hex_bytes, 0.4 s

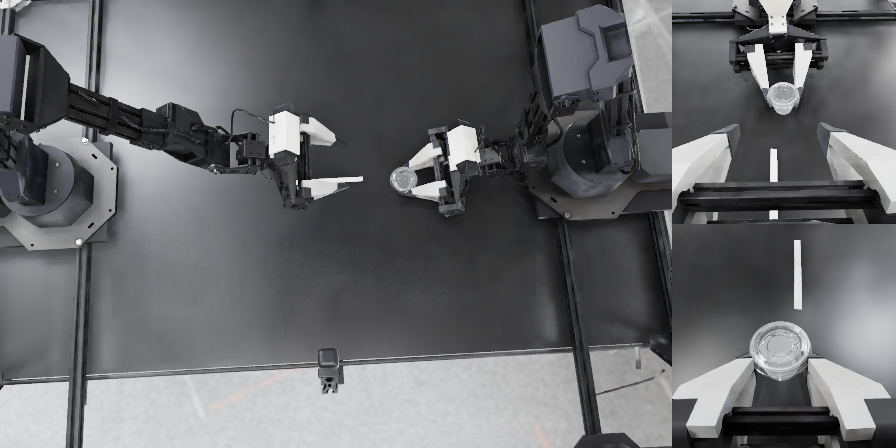R 119 960 310, -91 40 -8, -9 0 100, 33. L 0 873 310, 92 39 4, 4 1 -100, 66. Camera 971, -1 97 24, 100 1 0

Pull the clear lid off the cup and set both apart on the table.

83E7F97E28047F67FF891800800800800800800000
